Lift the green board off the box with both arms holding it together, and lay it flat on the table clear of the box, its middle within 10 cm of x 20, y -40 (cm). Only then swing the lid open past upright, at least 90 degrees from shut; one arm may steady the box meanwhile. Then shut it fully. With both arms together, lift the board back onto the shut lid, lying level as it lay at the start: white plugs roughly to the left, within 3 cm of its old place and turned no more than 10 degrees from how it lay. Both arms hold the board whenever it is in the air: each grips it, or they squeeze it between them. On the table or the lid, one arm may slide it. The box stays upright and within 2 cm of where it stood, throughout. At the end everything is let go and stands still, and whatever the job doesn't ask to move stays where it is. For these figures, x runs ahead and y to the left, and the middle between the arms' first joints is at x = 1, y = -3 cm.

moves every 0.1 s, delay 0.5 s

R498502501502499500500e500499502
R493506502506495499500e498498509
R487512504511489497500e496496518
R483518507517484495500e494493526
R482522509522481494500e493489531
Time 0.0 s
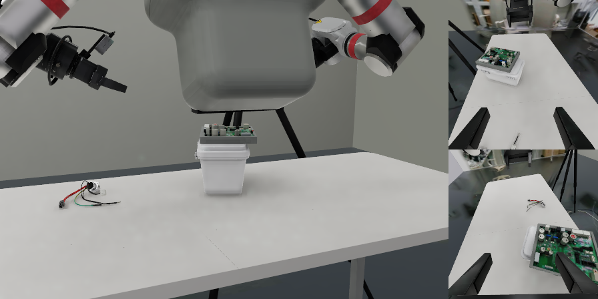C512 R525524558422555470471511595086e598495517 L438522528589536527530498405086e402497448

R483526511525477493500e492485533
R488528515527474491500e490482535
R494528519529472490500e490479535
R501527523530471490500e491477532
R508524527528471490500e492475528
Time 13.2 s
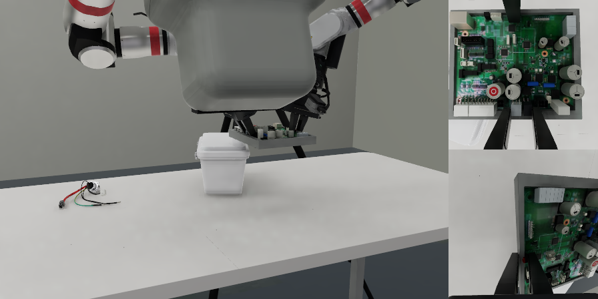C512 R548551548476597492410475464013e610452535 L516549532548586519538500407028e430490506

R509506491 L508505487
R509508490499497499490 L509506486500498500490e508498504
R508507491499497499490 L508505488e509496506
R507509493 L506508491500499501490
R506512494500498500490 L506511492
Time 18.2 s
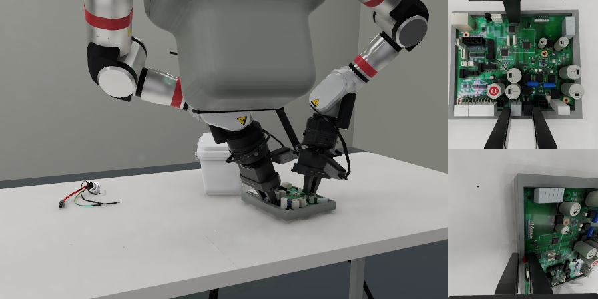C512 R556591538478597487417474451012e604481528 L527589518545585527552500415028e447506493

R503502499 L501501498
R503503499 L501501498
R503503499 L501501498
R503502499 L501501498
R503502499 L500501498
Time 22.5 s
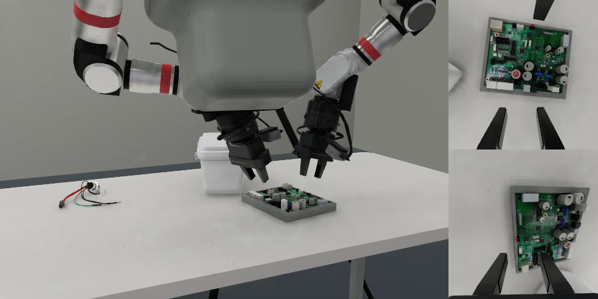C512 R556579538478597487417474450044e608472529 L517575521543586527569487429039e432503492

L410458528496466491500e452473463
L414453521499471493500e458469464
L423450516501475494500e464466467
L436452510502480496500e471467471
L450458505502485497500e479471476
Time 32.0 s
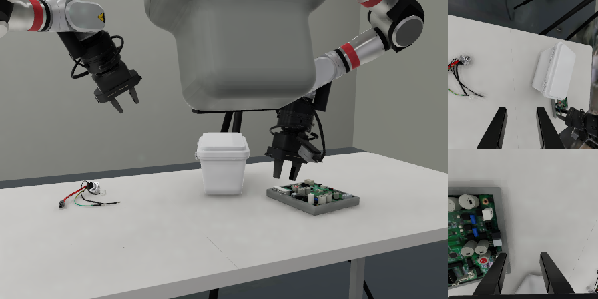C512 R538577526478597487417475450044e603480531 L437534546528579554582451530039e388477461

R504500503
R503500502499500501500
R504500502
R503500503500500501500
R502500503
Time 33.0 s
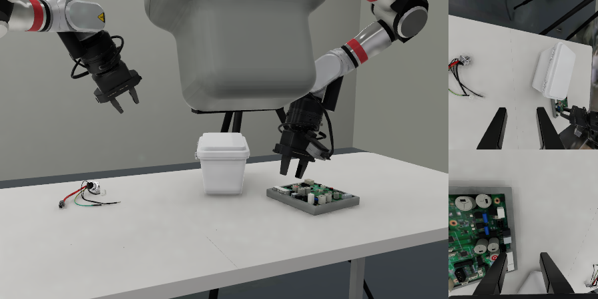C512 R542577529474595484418470451044e605475532 L437534546528579554582451530039e388477461

R503500502500501501500
R503500501
R504501501499500501500
R503501501
R502501502
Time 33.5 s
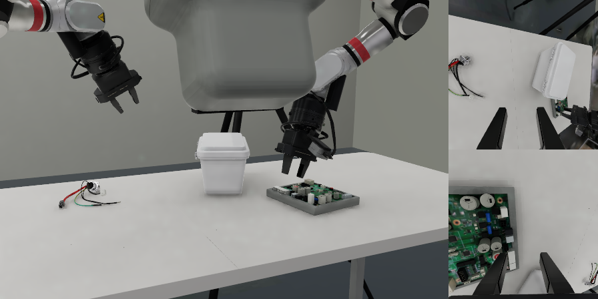C512 R543576530472595483419468451044e606473533 L437534546528579554582451530039e388477461

hold
hold
hold
R499500502e499501500
R496501506499502501500e499503500
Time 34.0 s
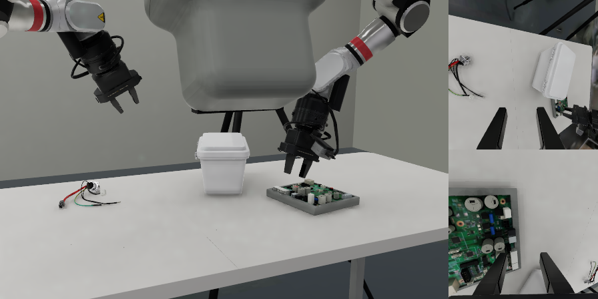C512 R544576530471594483419466452044e606472533 L437534546528579554582451530039e388477461

R492501511498504502500e498506499
R489500516497506503500e498509497
R486499519496509505500e497511496
R482497523495511507500e497512495
R479494527494512509500e496514494
R478490530494513512500e496514493
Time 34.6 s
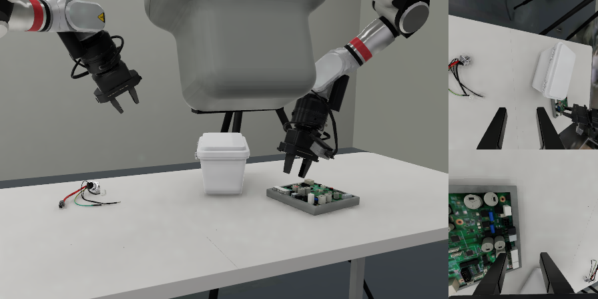C512 R543577532469593482419464454044e605474532 L437534546528579554582451530039e388477461

R478486533495514514500e497513492
R479483535496515515500e497513492
R481480536497515516500e497513492
R485479536498514516500e497512492
R490480534499513515500e497510493
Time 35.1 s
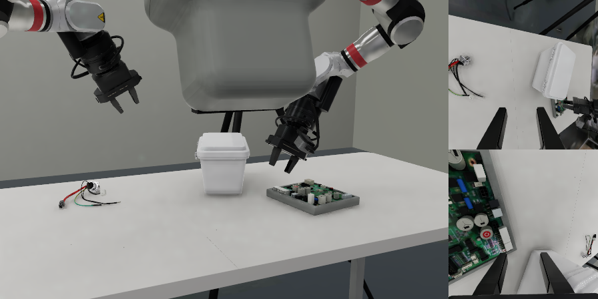C512 R534574545452586481418449473044e604480530 L437534546528579554582451530039e388477461

R494482529500512513500e498508494
R497486522500509510500e498506495
R499492513500505506500e499504497
R500497505500502502500e499502498
hold
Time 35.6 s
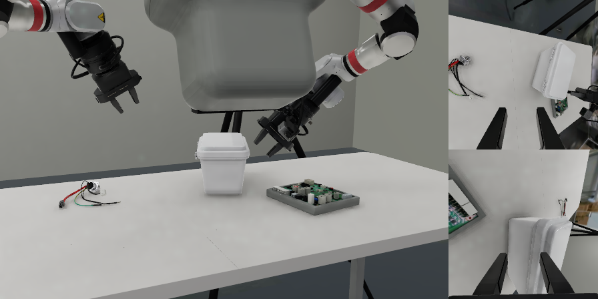C512 R525563564427568492432427494044e602485527 L437534546528579554582451530039e388477461

hold
hold
hold
hold
hold
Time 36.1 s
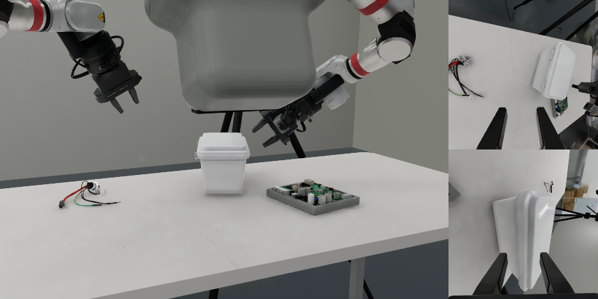C512 R525560570421561499439421499044e601488525 L437534546528579554582451530039e388477461

hold
R494503499500500504500
R489506499500500508500
R489507499499501508500
R489505501499501508500
R488505501500501509500
R489505501500501508500
R491504501500501506500
R491502501500500505500
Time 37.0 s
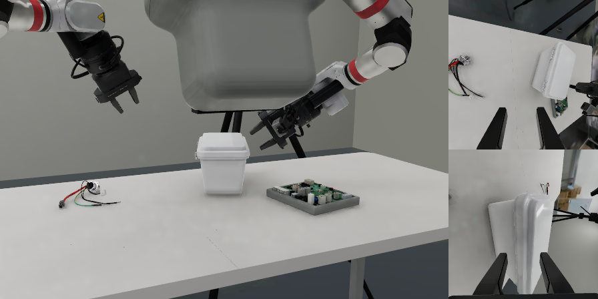C512 R522562569416554499446416500044e598492524 L437534546528579554582451530039e388477461

R492501501
R494500502
R495499502
R495500501
R496498500
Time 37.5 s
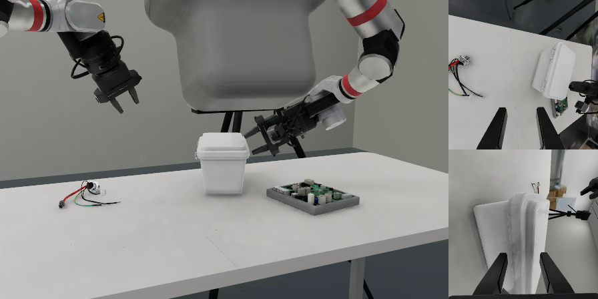C512 R517564568410543499457410500044e592499522 L437534546528579554582451530039e388477461

R498497500
R499495500
R500495500
R500493500
R500491500
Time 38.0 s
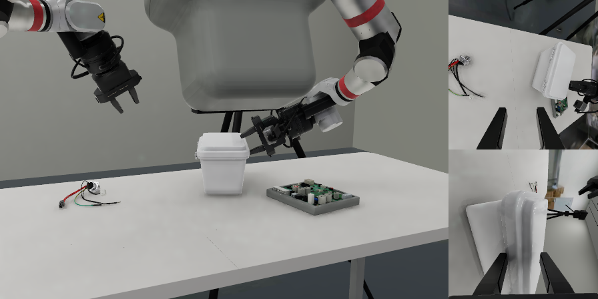C512 R514564569410543499457410500044e591499523 L437534546528579554582451530039e388477461

R500488500
R499486501
R499486501
R498487501
R497487501
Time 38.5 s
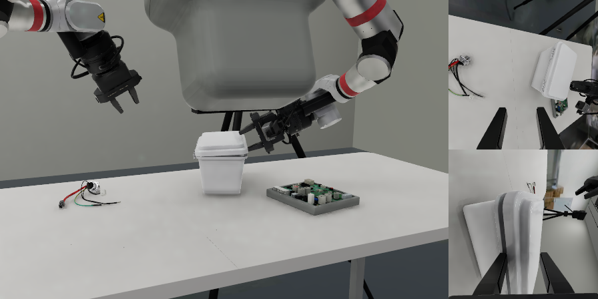C512 R514560568409542499458409500044e592498522 L437534546528579554582451530039e388477461

R497487501
R497487501
R496487501
R496487501
R494487500
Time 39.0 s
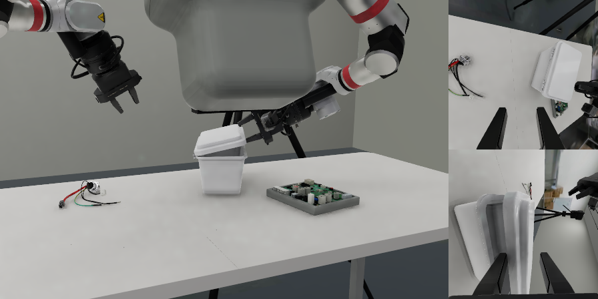C512 R513553568409542499458409501044e596495523 L437534546528579554582451530039e388477461

R494488500
R493489500
R492490500
R490489500500500499500
R490490500
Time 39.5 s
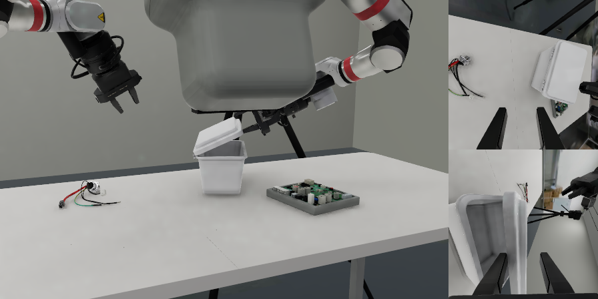C512 R510547569409542499458409500044e599492524 L437534546528579554582451530039e388477461

R489491500501499498500
R488492500501500496500
R488492500501500496500
R488494500501499495500
R487495500501499494500
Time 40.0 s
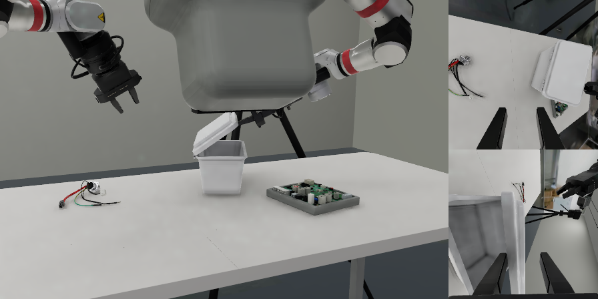C512 R506541568410543499457410501044e600488526 L437534546528579554582451530039e388477461

R487494500501499494500
R486496500501499493500
R486497500501499492500
R486496500502499493500
R486497500502499492500
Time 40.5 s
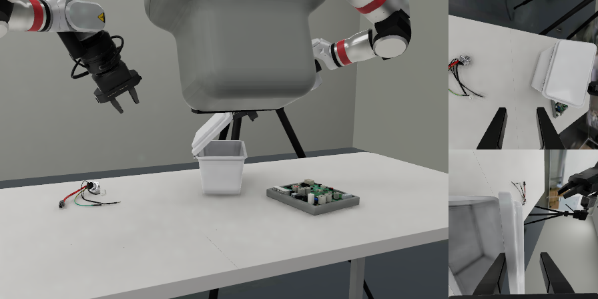C512 R500538569414551500449414501044e599483533 L437534546528579554582451530039e388477461

R486498500501499491500
R486497501501499492500
R486498500501499491500
R485498500501499490500
R485497500502498491500
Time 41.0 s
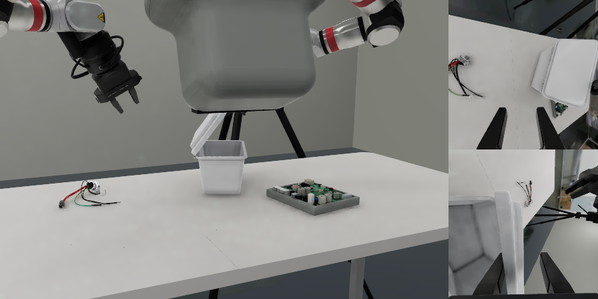C512 R493538568422562500438422502044e595476543 L437534546528579554582451530039e388477461

R485497500501499492500
R485498499501499491500
R485498500501499491500
R486498501501499491500
R488499501501500492500
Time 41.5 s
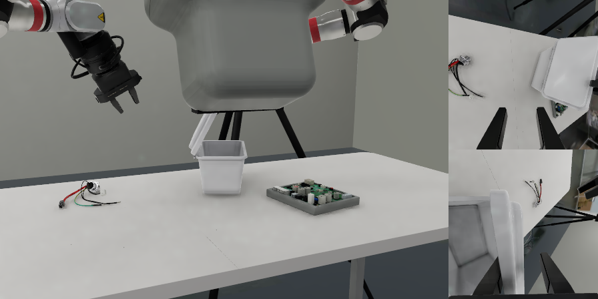C512 R487537568434575500425434501044e587473551 L437534546528579554582451530039e388477461

R488498501501500493500
R490499501500500494500
R491498501500500495500
R493499501500500495500
R492499500501499495500
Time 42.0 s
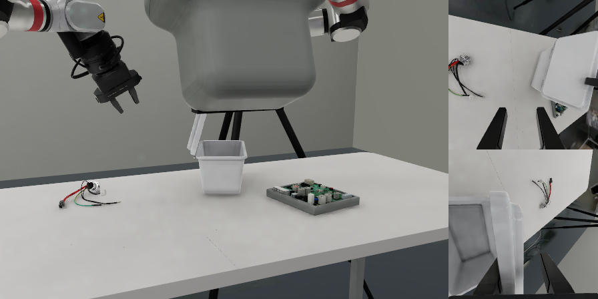C512 R480537568447585500415447500044e576474556 L437534546528579554582451530039e388477461

R493499500501499495500
R494499501500500496500
R495499501500500497500
R496500500
R496500500500500498500
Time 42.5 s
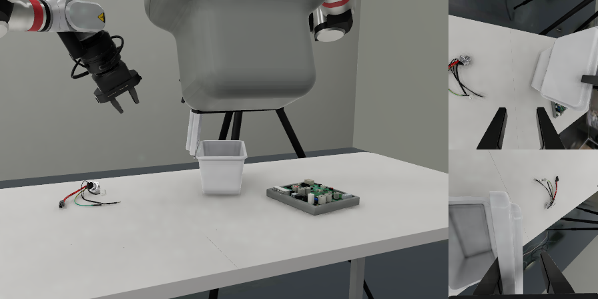C512 R476536568455590500410455500044e568474559 L437534546528579554582451530039e388477461

R496500501500500497500
R496499501
R497500501500500498500
R497500501
R496499500501500498500
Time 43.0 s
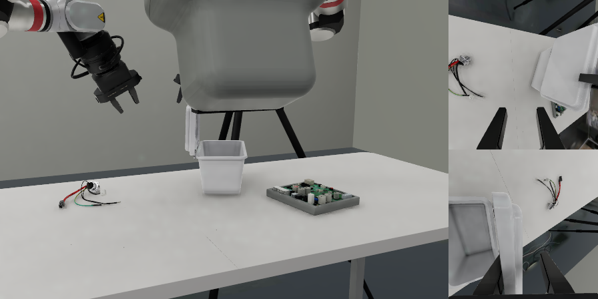C512 R474536568460592499408460500044e562474560 L437534546528579554582451530039e388477461

R497500500501500498500
R497500500500500498500
R497500501
R497500501500500498500
R498500501
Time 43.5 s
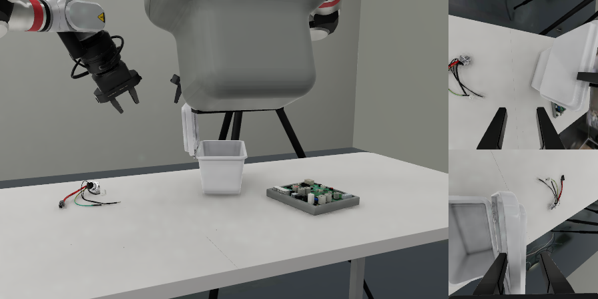C512 R472536568463593500407463500044e559473561 L437534546528579554582451530039e388477461

R497499500500500498500
R497500500500500497500
R498500500
hold
hold
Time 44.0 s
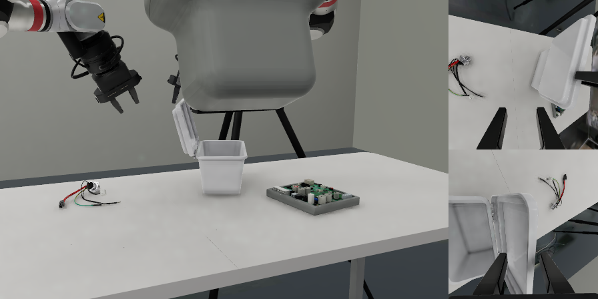C512 R470536568466594500406466500044e556473561 L437534546528579554582451530039e388477461

hold
R500505501
R499509501
R498511500
R499512499
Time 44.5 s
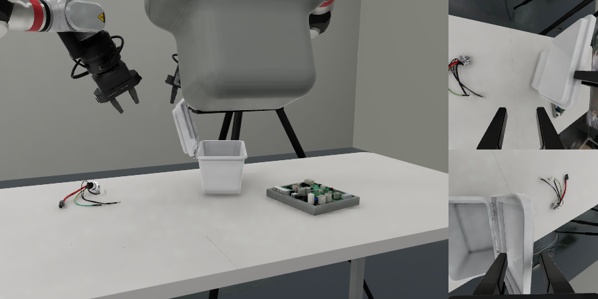C512 R469536568468595500405468499044e553473561 L437534546528579554582451530039e388477461

R506507500499500502500
R512502500499500503500
R515499501499500503500
R515499500498499504500
R516499500498499505500
R516500501498500506500
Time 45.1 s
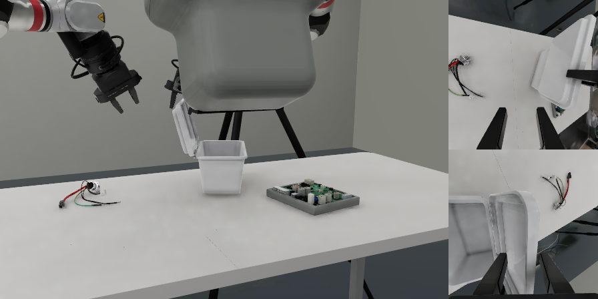C512 R469540568467595499405467499044e555474561 L437534546528579554582451530039e388477461

R515500500498500507500
R515500500498500508500
R515500500498499508500
R515501501498499508500
R515501501498499509500
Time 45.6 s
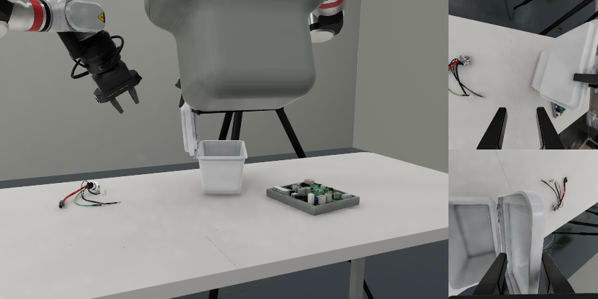C512 R477539568459591496409459499045e565475559 L437534546528579554582451530039e388477461

R515501501498500509500
R515502501497500509500
R515503500497499510500
R515504502498500509500
R515505502498500509500
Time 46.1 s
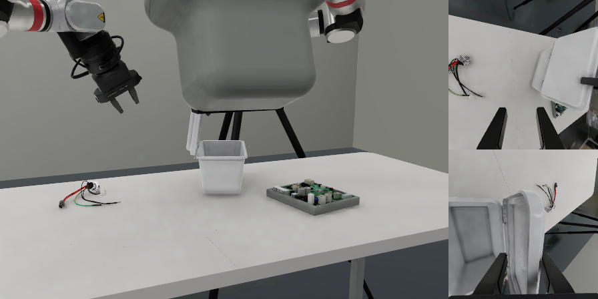C512 R483539568446584492416446498045e577475555 L437534546528579554582451530039e388477461

R515505501498500510500
R515506502498501509500
R514506502499501509500
R513506501499500509500
R514506500498500508500
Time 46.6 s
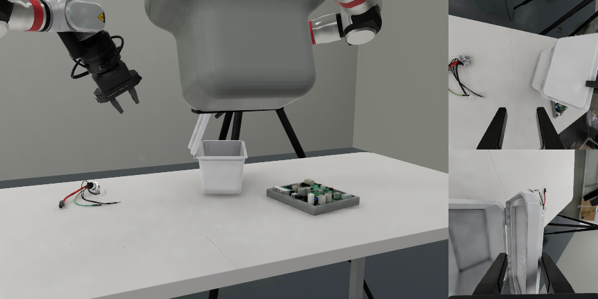C512 R490540568432573488427432498045e587477549 L437534546528579554582451530039e388477461

R513507501498501508500
R513507501499501508500
R513507501499500507500
R512508501499500507500
R512508501499501506500
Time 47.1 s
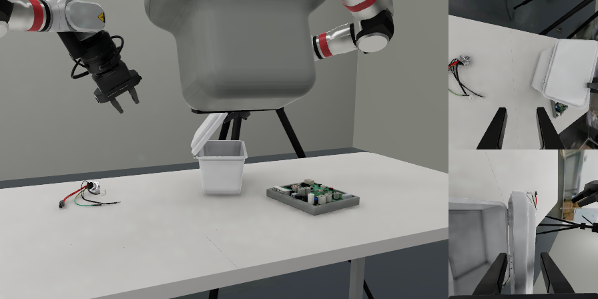C512 R497542568422560486439421499045e592482541 L437534546528579554582451530039e388477461

R512509501499501505500
R511509501500501505500
R511510501500501504500
R511510501500501503500
R509510501
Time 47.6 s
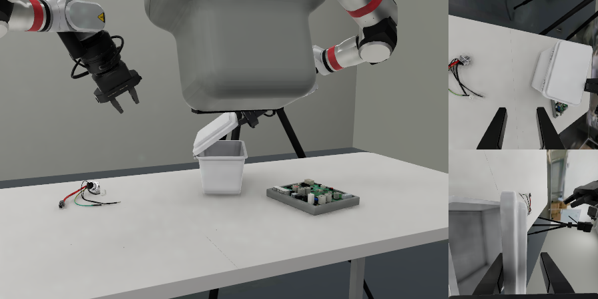C512 R503546568414549485450413500045e593489535 L437534546528579554582451530039e388477461

R509511501499501502500
R508511501
R508512501
R507512501
R506512501
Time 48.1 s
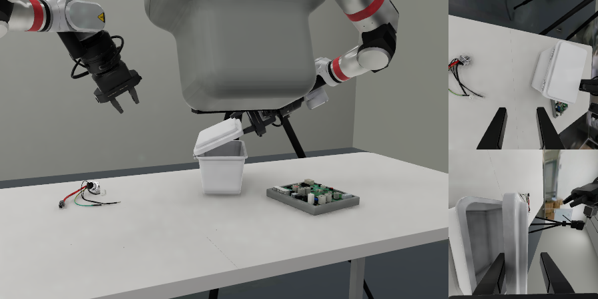C512 R509551568411544485456410499045e592493531 L437534546528579554582451530039e388477461

R505511502
R504512502
R504511502
R504509501
R504508501
